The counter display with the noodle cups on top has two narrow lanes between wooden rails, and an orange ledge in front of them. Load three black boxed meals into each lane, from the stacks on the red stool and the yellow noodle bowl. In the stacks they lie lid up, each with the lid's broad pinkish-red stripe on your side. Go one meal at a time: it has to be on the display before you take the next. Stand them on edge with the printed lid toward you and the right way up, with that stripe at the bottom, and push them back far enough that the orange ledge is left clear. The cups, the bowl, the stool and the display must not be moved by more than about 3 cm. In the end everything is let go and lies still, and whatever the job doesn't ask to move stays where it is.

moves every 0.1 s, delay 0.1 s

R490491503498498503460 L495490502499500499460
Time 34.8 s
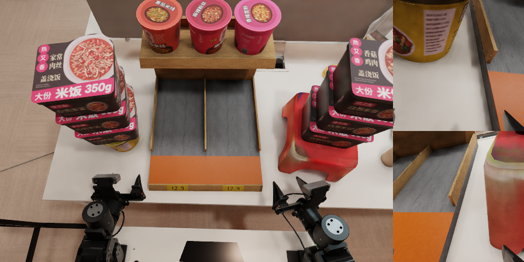C567 R569693292468530590593530523088 L443703297513544589598479496087

R481483507496495507460 L489481503498500498460
R473469513497494511460 L486469505499501497460
R467463515497494513460 L485467505498502496460
R461460518497493515460 L483465505498503496460
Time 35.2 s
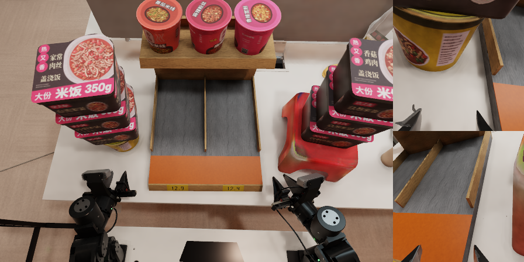C567 R561688294460534585588539526033 L437695298512546588597475500035

R460460520496494516475 L482464505498503495473
R457461521495494516495 L481464505498504495491
R456462522495494516500 L481465505499504494500
R456464522495494515500 L481466505499505494500
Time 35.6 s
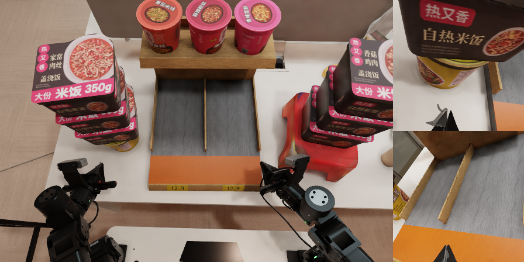C567 R545675302447533578578555530000 L428681301515548586595468501000

R456465521496494515500 L482467505500505494500
R460469518496495514500 L484472504501505494500
R466473516497495513500 L487476504501505494500
R469476514497496511500 L489478504501505494500
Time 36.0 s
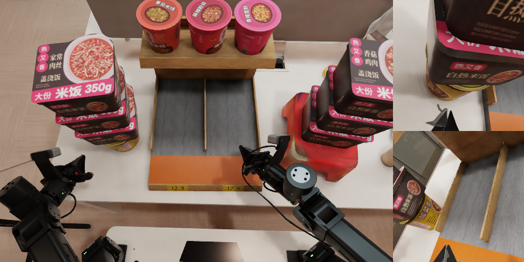C567 R529665310437529572566569530000 L419670304521547585592460499000

R469476514497496511500 L490477504501505495500
R469476514497496511500 L490477505502505495500
R469477514498496511500 L490478505502504494500
R469477513498496511500 L490478507502504494500
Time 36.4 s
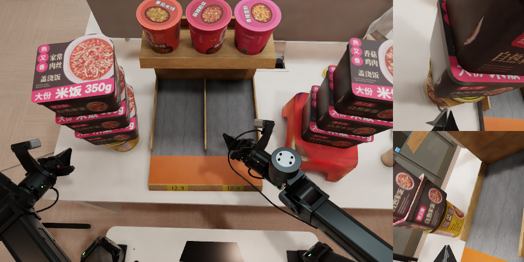C567 R517658316431524568556577529000 L413662306527546585589454496000

R469476514498496511500 L491477508502505493500
R469476514498495511500 L491477508503505493500
R469476513498495511500 L492477509503505493500
R469477513497496511500 L493476511503505493500
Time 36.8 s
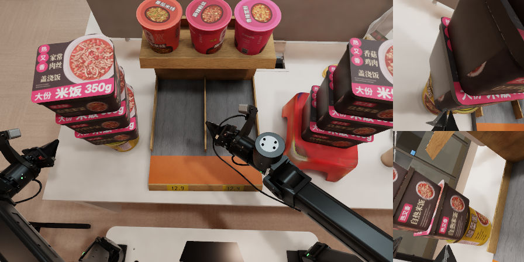C567 R505652322426518564545585528000 L407654310533543584585448493000

R469476513497496510500 L494476512503506493500
R469477513498496510500 L495476514503506493500
R469477512498496511500 L497476516503506493500
R470478512498496511500 L498476516503506493500
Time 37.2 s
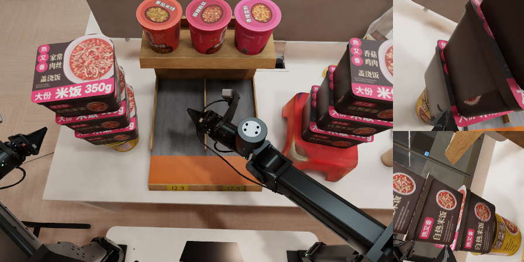C567 R493645328421512561534590526000 L403646316541539583581443487000

R470477513498495511500 L499476517503506492500
R469476513498495512500 L500476518503507491500
R469477512497495512500 L501476519503507491500
R470477511497495512500 L503477519503507491500
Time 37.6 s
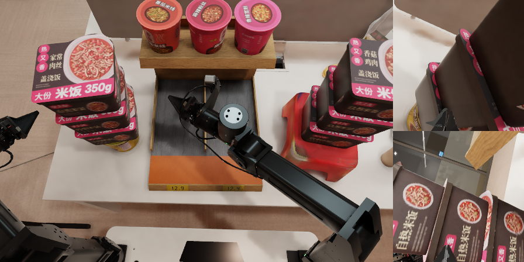C567 R480639335418504557521595524000 L400639324549534580575437481000

R473479510497495511500 L505479518502507491500
R477482508498496510500 L506482515502506491500
R481484505499496509500 L506485511502505492500
R489487502500498506500 L505488505502504495500
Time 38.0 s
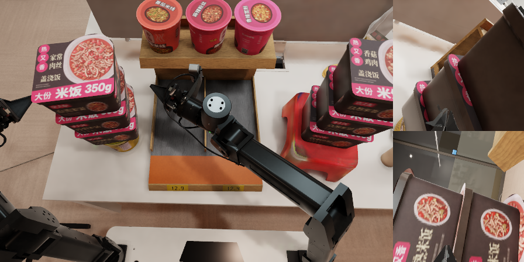C567 R470635339415496553508597521000 L400633331557529577569432475000

R492488501499498506500 L506490504501504495500
R491488502499497506500 L507492505501504494500
R491489502499497506500 L508492505502504494500
R492491500500497505500 L507492503502504495500
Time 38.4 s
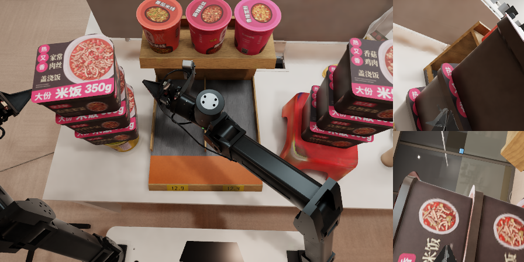C567 R466633341415492551502598519000 L401631334561527575565429472000

R493490499500498505500 L506492503502503495500
R493489500500498505500 L506493502502503495500
R494489500500498505500 L506492503502503496500
R495490500500498505500 L506492503502503496500
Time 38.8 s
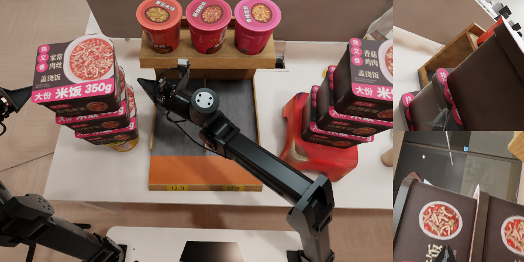C567 R462632342414489550497598517000 L402631336564524573562427470000

R497491499500498504500 L505493501502503497500
R499492498 L504494499502502497500
R500492497 L504495498502501497500
R500492497 L503494498502501498500
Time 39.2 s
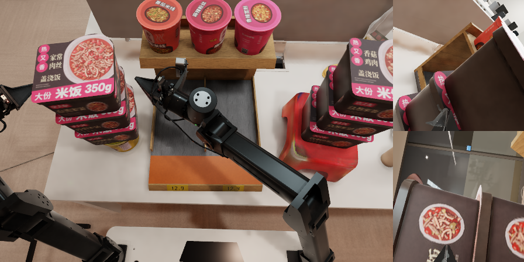C567 R461632343414487549495599516000 L403630337565524572560426469000

R500492497 L504492498502501498500
R501493498 L504493497502501498500
R501496499 L502497498
R501497499 L502497498
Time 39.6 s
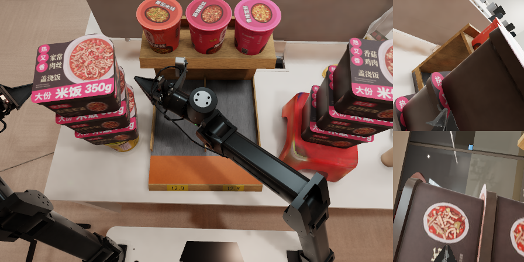C567 R461631342414486549494598516000 L403630337566522572559426468000

R501497499 L501497499
R501497500
R501498500
hold
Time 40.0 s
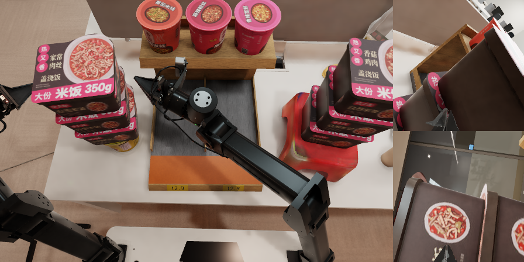C567 R461630342414486548493598517000 L404629336566521572559426468000

hold
hold
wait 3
R494499498496498500500 L507500499
R487498495492495501500 L514499498
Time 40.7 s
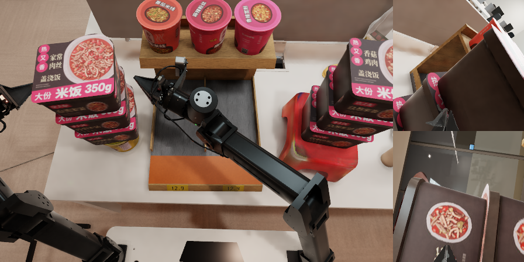C567 R461629342414486548493598516000 L404629336566521572558425468000

R484500494489493501500 L516496498500499500500
R483509494487492500500 L514496499
R483511496489494500500 L513499501
R482508496492496500500 L513501503
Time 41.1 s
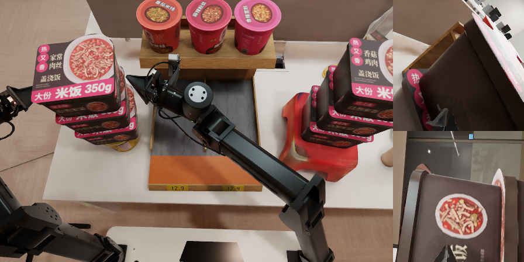C567 R457626340411487543489599505000 L410627335567519572557425467000

R481511491495496499500 L513499502499500500500
R482514486497494497500 L512496501500502498500
R483512484498493497500 L515493499501504497500
R479512477499491497500 L520489497502506496500
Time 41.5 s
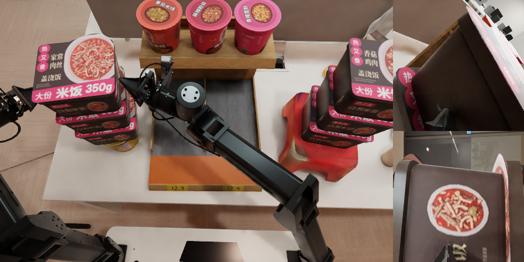C567 R453626338410488541487599501000 L412627335566520573558425468000

R483502476500491499500 L522483495503507496500
R486492475502491500500 L523478494504507496500
R491484473504491501500 L527472490506508497500
R496477470506490502500 L531467488509510498500
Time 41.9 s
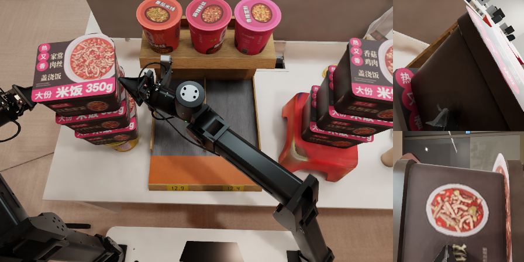C567 R453625338410489541488599500000 L413626335565521573559425470000

R506476465511489501500 L540467480512512501500
R514481461514487500500 L546469474515514503500
R506488466512487500500 L539475479512512501500
R507493465514487500500 L539481478514513502500
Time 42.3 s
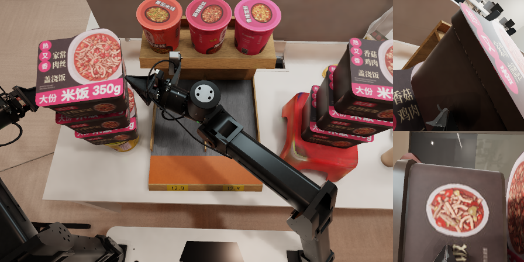C567 R460618334409484538487599509000 L421619330566520572564434461000

R513500462516487499500 L543485474516514505500
R508499466514488499500 L537484479514513503500
R509497466515489500500 L537485477516514504500
R514503463517489499500 L540491474518515506500
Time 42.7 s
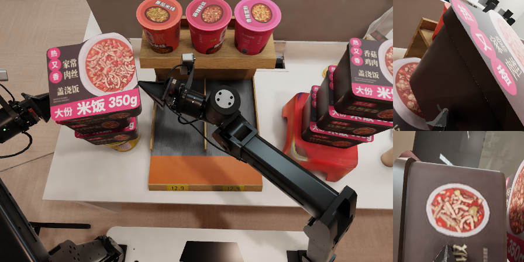C567 R468617328407480530487597522000 L429618324568519571567445450000

R520506462520488498500 L545492470520516508500
R521505463522489499500 L545492469522517508500
R520508464522490499500 L542496470522517508500
R520511465522491499500 L540498471522517508500
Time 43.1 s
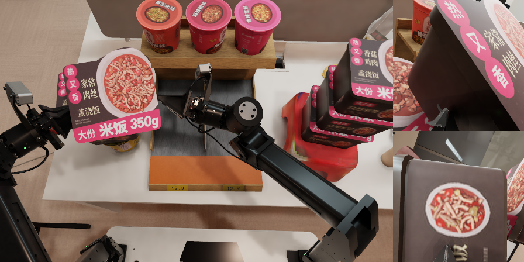C567 R479620321405477520487591540000 L439620316572517568569465436000

R520512467522492499500 L538500471522517508500
R520513469521492499500 L536502471522517508500
R519515472521494498500 L534506473522517508500
R518517474522495498500 L532509475522517508500
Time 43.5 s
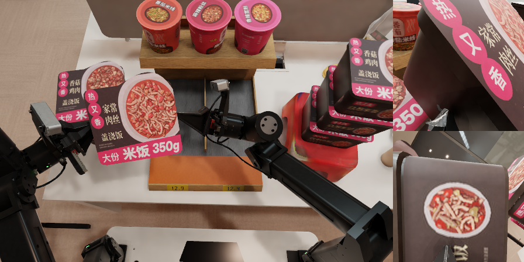C567 R489625312403476508486579559000 L450625308577514563564490424000

R516519476522497498500 L530512477521516508500
R515521478521498498500 L528513477521516508500
R513524481521499498500 L526517480522515508500
R511527483521500497500 L524520482522515507500
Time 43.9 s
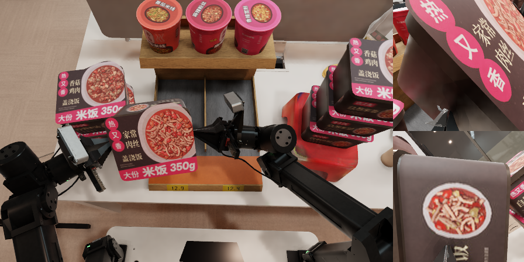C567 R497633305402479500486563577000 L458633302582511556554515417000

R509530486522503497500 L521523486522515508500
R507531489522504497500 L519524487522514508500
R502519494515503498500 L515513489515511505500
R500516497512504499500 L512510491514510504500
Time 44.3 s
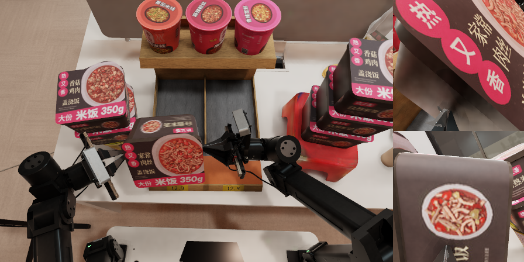C567 R502645300401484498491544589000 L462645299586509550544538419000

R499517498512505499500 L511513493513510504500
R498520499511505498500 L511515494512509504500
R498514501509504499500 L510509493510509503500
R497511502507504499500 L509506494509508502500
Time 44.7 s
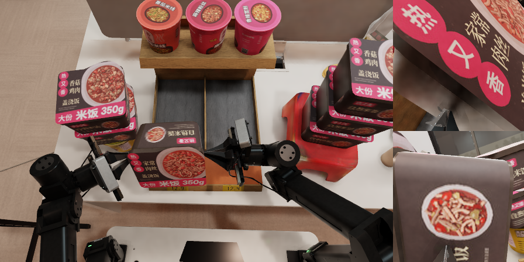C567 R504652299401487500496532595000 L464651299587510548538551422000

R496510502505504499500 L509506494507508501500
R496510503504504499500 L509504494506507501500
R496509502504504500500 L509503494506507500500
R496509502504503500500 L508503494505507500500
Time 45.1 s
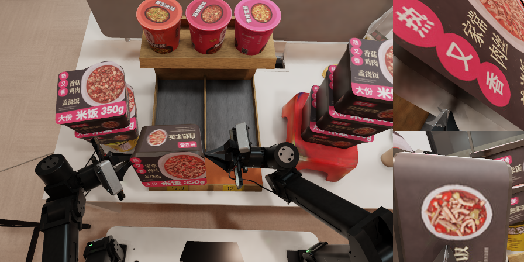C567 R504655300401489503500526597000 L464655300587510548534557425000

R496508501504503500500 L508502495505507500500
R495507501504503499500 L508503494505507500500
R495505500503502500500 L508501494504506500500
R495502499 L508497493503506499500
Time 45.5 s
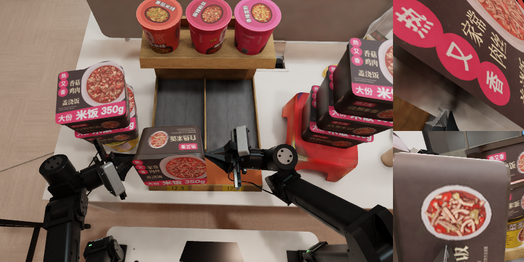C567 R505658301401490506503522598000 L464658300588510547532560427000

R495501498 L507496493502506499500
R495500498 L507496493502506498500
R495500498 L507496493502506498500
R494500498 L507495493502506498500
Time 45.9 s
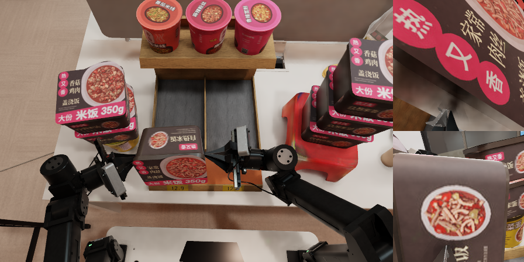C567 R505658301401490507504521598000 L464658300588510547532561428000

R494500498 L507495493501506498500
R495501497 L507495493501506498500
R495500498 L507495493502506498500
R495500498 L507495493502506498500
R494500497 L507494493502506498500
R494500497 L507495493501506498500
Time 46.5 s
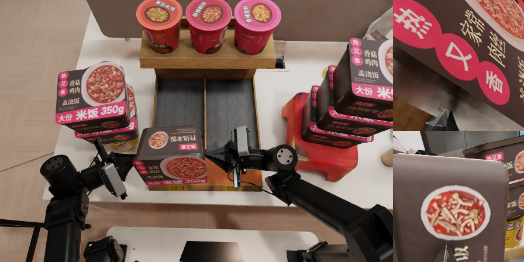C567 R505658301401490507505521598000 L464658300587510547532562428000

R495500497 L507495493501506498500
R495500497 L507495493501506498500
R495510498503501499500 L507506495504506500500
R495520499507504498500 L508516496507507502500
R494531499508507496500 L508527498508507504500
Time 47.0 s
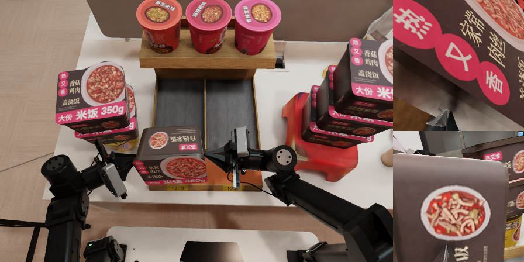C567 R504660301401490509507519598000 L464660301588510547531563429000

R493534499510508496500 L508531499510507505500
R494522497508505498500 L508521497508506503500
R493519495508503499500 L508519497508506502500
R492522494508503499500 L507524498508506502500
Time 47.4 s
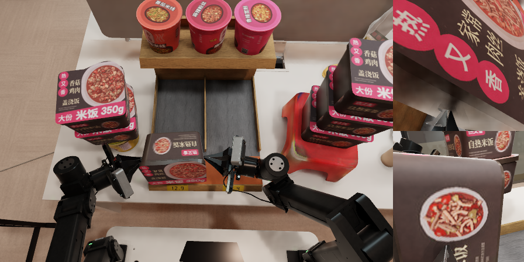C567 R505672303402495520520513597000 L465671302587513547526569432000

R492526494508502498500 L507528498507506502500
R491522493508501499500 L507525498507506502500
R491517492507499500500 L507520497506506502500
R492515490506497500500 L507518496505505501500
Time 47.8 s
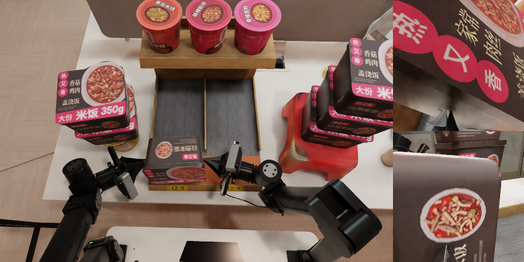C567 R504684306405498530530505595000 L464683304587514547522574437000

R492512489505495500500 L508515494503505500500
R492511488504494500500 L507513494502505499500
R494510489501495500500 L505509496501503499500
R496510490499496499500 L503506498500501500500
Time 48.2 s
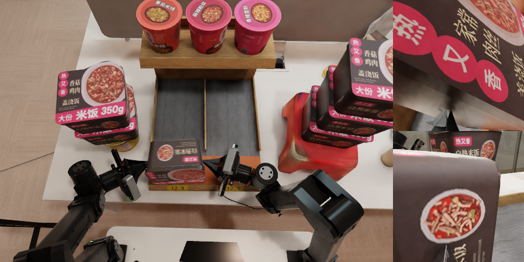C567 R504691306406500533533503594000 L464690304586516548520576438000

R501506492499497499500 L497502501501500501500
R505503495499498499500 L493501502500499501500
R505502496 L493501502
R507502498 L492502501
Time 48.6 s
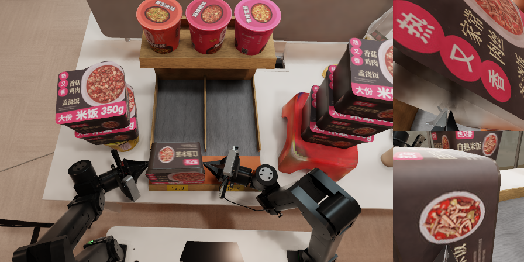C567 R505693305405501532532504595000 L464691304587515547519577439000

R509504499 L490504502
R511504500 L490505502499497502500
R510504500 L490505502499497502500
R510504499 L490505502498498501500
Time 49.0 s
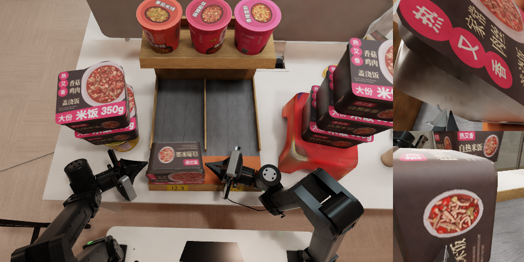C567 R507692304405501531531504595000 L461690304587515547519577440000

R510504499 L490505501
R507504500 L493505501498498501500
R504504500 L497505500498498501500
R502505500 L498505501499498502500
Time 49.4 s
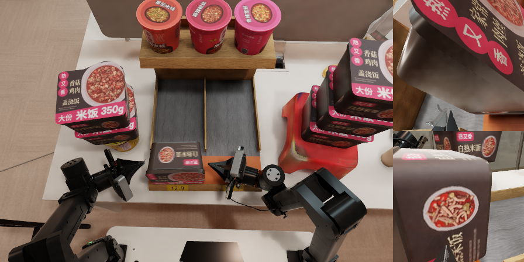C567 R509692304405500530530504595000 L459690304587515547520577440000

R502505500 L497505501498498501500
R503505500 L498505501498498501500
R503505500 L498505502498498501500
R502504500 L498504502498498501500
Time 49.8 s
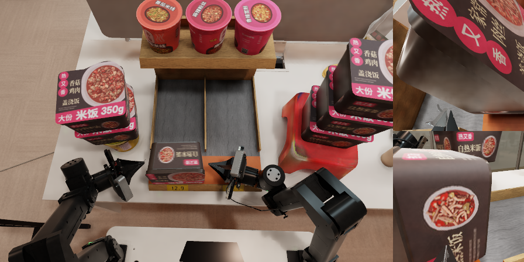C567 R510692304405501531531504595000 L459690304587515547520577440000

R501503500 L498504502
R501503500 L498503501
R500503500 L499502500
hold
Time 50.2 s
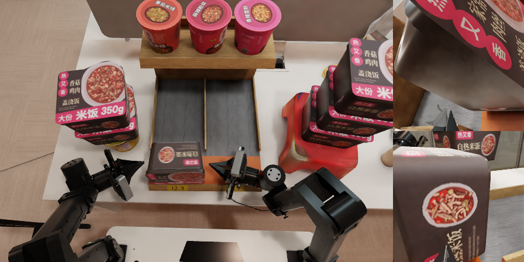C567 R510693304405501531531504595000 L458691305586516548520577439000

hold
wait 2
R505500495498504498540 L495498498496497498500
R510500491495508496540 L490496496492495496500
R513500488493513495533 L483494495488492493500
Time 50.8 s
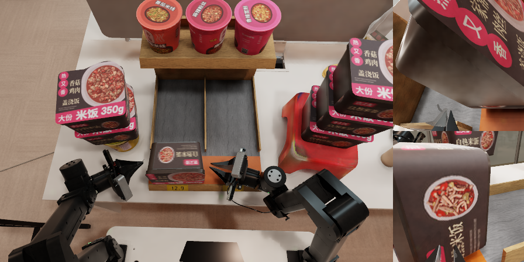C567 R511694303406504533533506594021 L457691304585517550522574437000

R514503488492515495513 L480491495487490491500
R511504488490517494500 L477488496487489490500
R509504488490518494500 L475486498487489489500
R505506488489519494500 L474485499487488489500
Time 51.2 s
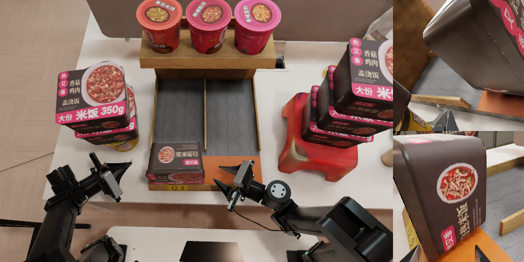C567 R516694297414515549550512586044 L448688304578519559539560430000

R503508489489520494500 L473484499487488488500
R498506489489520494500 L472483500488488488500
R496505489489520493500 L471483500488488488500
R490502489490521493500 L471482500488488488500
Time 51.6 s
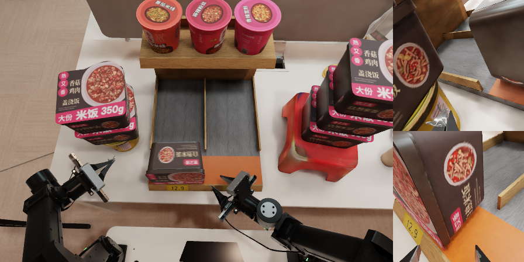C567 R515695290428528563569516571044 L436683304569521569558542430000

R487502489491521493500 L470482500487488488500
R484502490491522493500 L470482499486489487500
R481503490492522493500 L470483499485489487500
R477505492494522493500 L471482501485490487500
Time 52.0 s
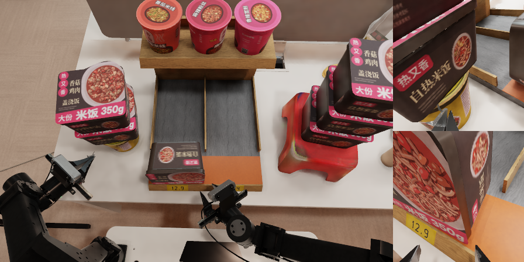C567 R506695285447541574584515552044 L423676305560523576573521435000

R476507495495522494500 L472481503485491486500
R475509499498523495500 L473480507485492484500
R474510501500523495500 L474479510485493483500
R488506502502516497500 L485486506490496489500
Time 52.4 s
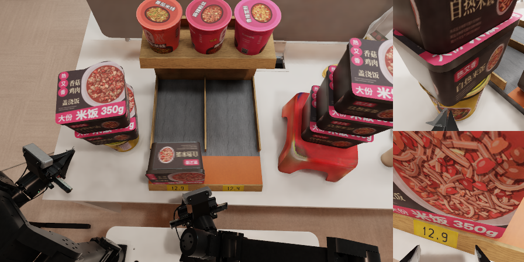C567 R494698283471549582595510528044 L411668308556528578582498442000

R494504505504514498500 L489486511491497489500
R489502508506515498500 L486482518489497487500
R489502505506512498500 L487483517491498489500
R496500505506510498500 L491484519491499487500
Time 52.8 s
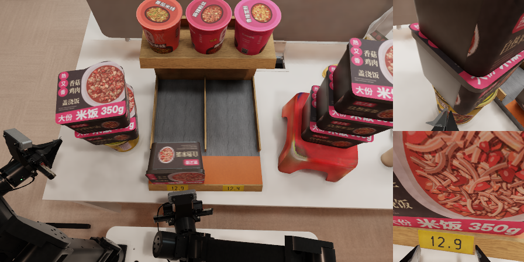C567 R487702284487548587599506512044 L405662313556530577583481447000

R497497507507510499500 L493482525490499485500
R498497506507509499500 L494484523491499488500
R502496509506506499500 L497484524490500486500
R502495513505505499500 L498483528488501484500
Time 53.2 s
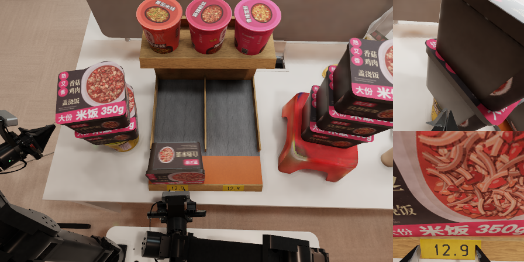C567 R485703286496543590600504502044 L402657322560531574579463451000

R502493520504504500500 L503486526488501484500
R504493524504503500500 L507490520489501485500
R503493526504502500500 L507493513492501488500
R502492527503501500500 L507495509494500490500
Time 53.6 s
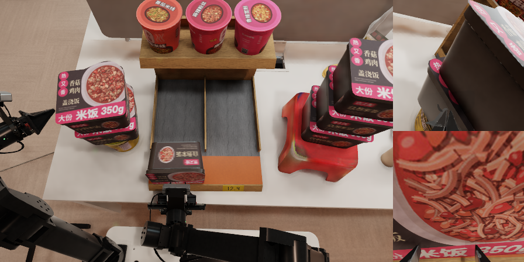C567 R485703292499541591600505499044 L402653331567530568570443457000

R503491533 L505495505497500494500
R502492538 L502495503500500497500
R502492540 L501496501
R502492537 L501496501
